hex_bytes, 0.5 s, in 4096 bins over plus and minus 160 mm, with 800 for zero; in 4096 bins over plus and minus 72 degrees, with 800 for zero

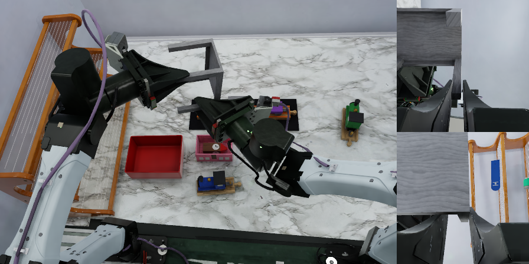R -64 577 405, -55 -8 83, -15 99 0, 29. L -88 473 402, 83 12 54, 13 -99 2, 12. Camera 865, -10 86 50, 99 12 0

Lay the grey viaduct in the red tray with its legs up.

8BA80D59F7FB7EB7EEA6384177484D85D83081DFFF
